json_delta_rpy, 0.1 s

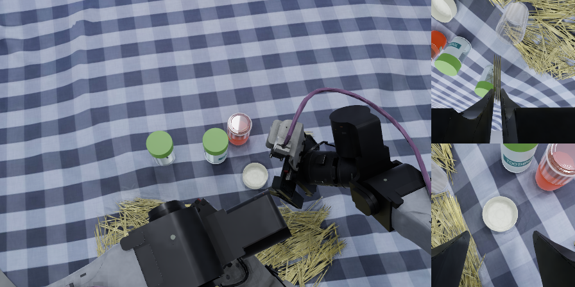R 359 -80 65, 19 79 -58, 97 -24 -2, 73. L 248 46 160, 25 -9 -96, -78 58 -25, 8. Camera 155 12 757, 34 3 -94, 7 -100 -1

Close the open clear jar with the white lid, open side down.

{"right": {"grip": 0.85}, "left": {"position": {"x": 0.0, "y": 0.3, "z": -0.7}, "rotation": {"roll": 0.3, "pitch": -0.1, "yaw": 0.0}, "grip": 0.04}}
